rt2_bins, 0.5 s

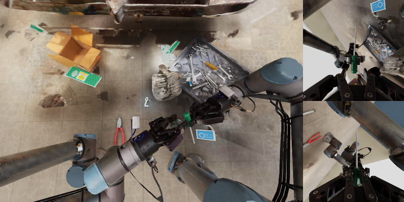R 307 -175 404, -53 84 10, -47 -39 80, 22. L 308 -133 425, 57 -81 -17, 39 44 -81, 54. Camera 309 -42 814, 16 3 -99, 5 -100 -2

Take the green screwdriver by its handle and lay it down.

0 126 131 129 128 128 128 254 130 125 127 128 128 128 95
